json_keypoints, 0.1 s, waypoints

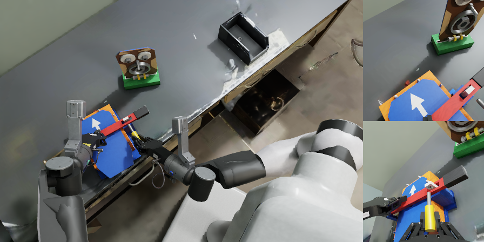R 427 -113 97, 93 -12 -34, -34 -62 -71, 16. L 550 -67 93, 28 -56 -78, -90 -44 -1, 0. Camera 193 22 965, 16 -28 -95, -87 -49 0
{"right": {"points": [314.9, -98.4, 137.5, 432.8, -102.1, 109.5, 420.8, -124.1, 84.2]}, "left": {"points": [516.4, 0.2, 186.3, 541.5, -71.2, 92.6, 559.4, -62.4, 92.8]}}

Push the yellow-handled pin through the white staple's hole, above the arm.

{"right": {"points": [316.0, -99.5, 134.7, 431.1, -108.7, 100.8, 424.2, -121.0, 86.5]}, "left": {"points": [513.5, 2.0, 177.6, 537.0, -68.2, 82.5, 554.9, -59.3, 82.6]}}
